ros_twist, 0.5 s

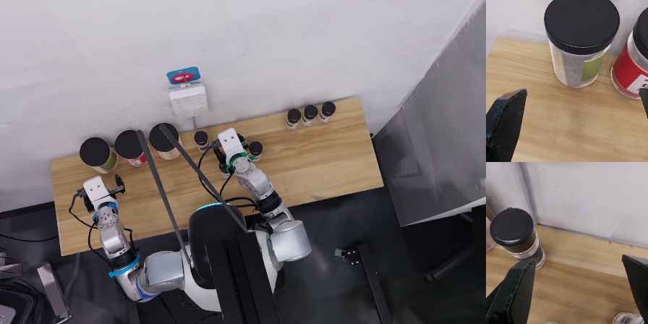R 334 -53 135, 76 19 -62, 25 -97 1, 59. L 281 308 154, 81 16 -57, 19 -98 0, 79. Camera -51 -25 1507, 22 -5 -97, -21 -98 0

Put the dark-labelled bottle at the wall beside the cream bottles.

right_twist: {linear: {x: -0.003, y: 0.047, z: -0.002}, angular: {x: 0.00, y: 0.01, z: 0.16}}
right_gripper: {position: 0.060}
left_twist: {linear: {x: 0.000, y: 0.000, z: 0.000}, angular: {x: 0.00, y: 0.00, z: 0.00}}
left_gripper: {position: 0.080}
